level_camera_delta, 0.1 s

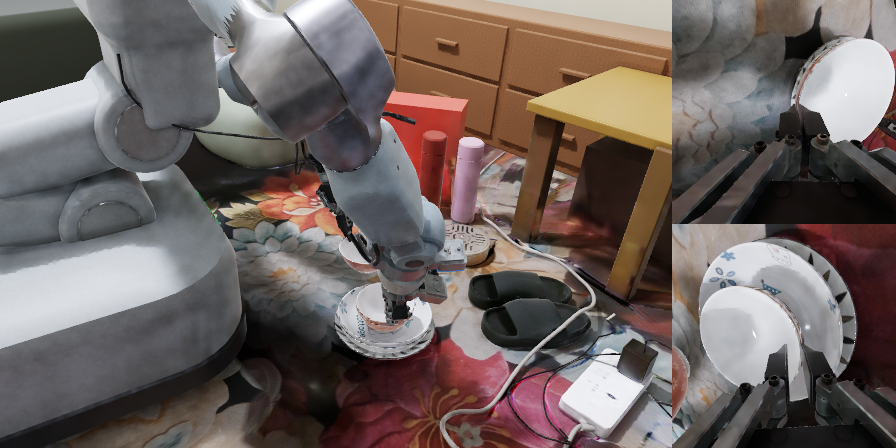R 101 676 752, -2 92 40, 6 40 -92, 12. L 29 614 934, 26 93 -27, 64 -37 -68, 2. Camera 758, 0 53 85, 100 0 0

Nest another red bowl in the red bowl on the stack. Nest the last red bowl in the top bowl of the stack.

R500475486500500500501 L512500475500500500498
